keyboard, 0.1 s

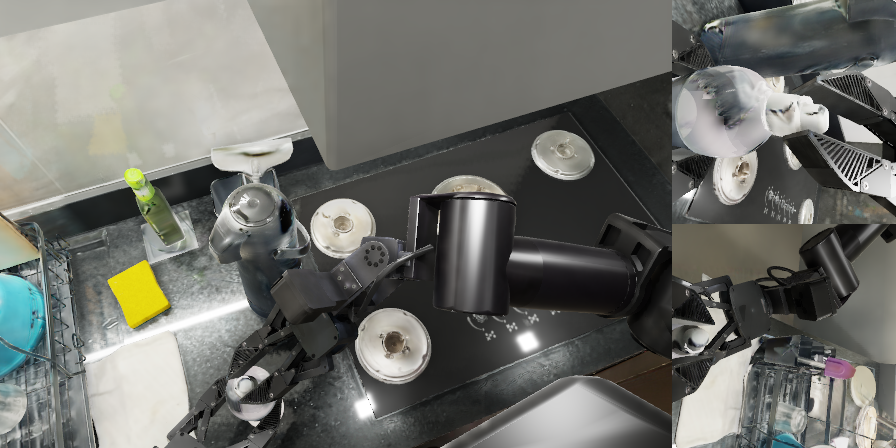R -114 628 113, -71 56 -44, -54 -2 84, 28. L -111 735 122, 53 34 77, 82 1 -57, 61. Camera 861, 0 88 48, 100 0 0

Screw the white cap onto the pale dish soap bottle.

R> e4 x28 L> a1 w1 q4 x40
